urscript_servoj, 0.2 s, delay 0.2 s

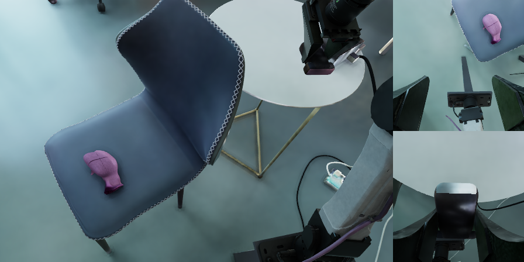R joints -15 117 123 -81 -3 -10, 390 -386 793, 25 -1 -97, -8 -100 -1, 48. L joints 12 87 109 -86 6 10, 280 332 899, 45 -1 -89, 0 -100 1, 87. Camera 31 -6 1162, 47 -16 -87, -19 -98 8
servoj([-0.2578, 2.0406, 2.1400, -1.4224, -0.0542, -0.1761]) # right
rq_move(115) # right
servoj([0.2038, 1.5099, 1.9060, -1.5052, 0.0991, 0.1807]) # left
rq_move(0) # left

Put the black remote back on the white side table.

servoj([-0.3575, 2.1479, 2.1287, -1.3152, -0.0014, -0.0050]) # right
rq_move(246) # right
